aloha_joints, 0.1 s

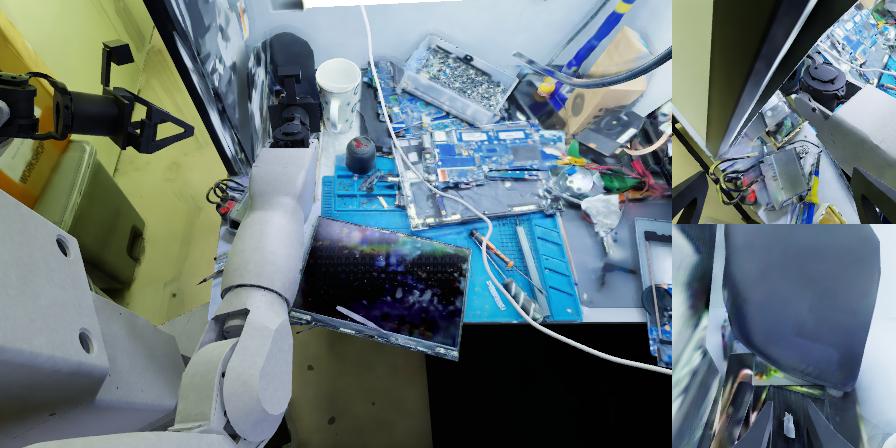R joints -33 2 70 60 -28 -12 8, 538 366 50, 36 83 -43, 92 -40 -1, 19. L joints -48 -1 8 -151 43 47 -25, 297 251 245, 79 -1 -62, 28 -89 37, 89. Camera 344 -248 760, 17 39 -90, 89 -46 -3
[-0.841, -0.015, 0.146, -2.643, 0.756, 0.818, -0.431, 0.99, -0.582, 0.027, 1.228, 1.043, -0.487, -0.205, 0.146, 0.21]

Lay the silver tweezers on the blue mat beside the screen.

[-0.841, -0.015, 0.146, -2.643, 0.756, 0.818, -0.431, 0.99, -0.568, -0.033, 1.223, 1.150, -0.492, -0.245, 0.133, 0.21]
